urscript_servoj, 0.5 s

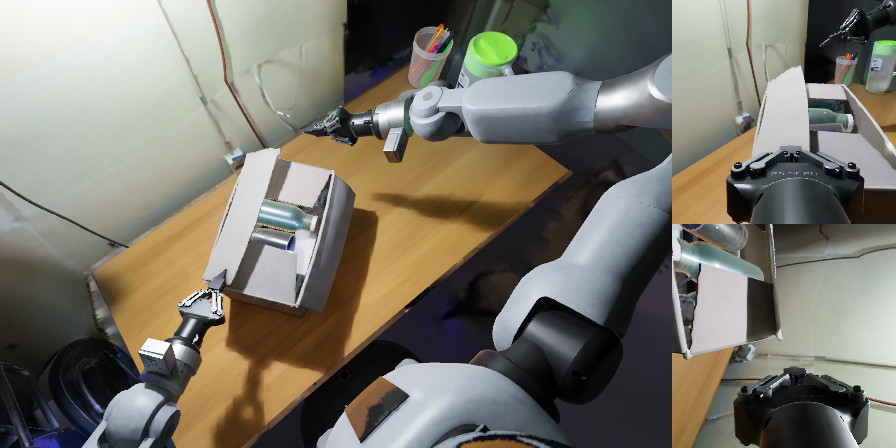R joints -104 -28 43 107 8 12 8, 581 -255 314, 72 55 -43, 34 26 90, 0. L joints 137 17 -67 -125 -76 -5 -4, 450 73 235, 57 -71 -41, -78 -62 0, 0. Camera 147 11 963, 30 -25 -92, -63 -77 0
servoj([-1.8123, -0.4949, 0.7428, 1.8601, 0.1309, 0.2039, 0.1317]) # right
rq_move(255) # right
servoj([2.3965, 0.2922, -1.1761, -2.1902, -1.3310, -0.0794, -0.0768]) # left
rq_move(255) # left

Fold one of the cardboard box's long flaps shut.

servoj([2.4144, 0.3018, -1.1677, -2.2000, -1.3210, -0.0893, -0.0922]) # left
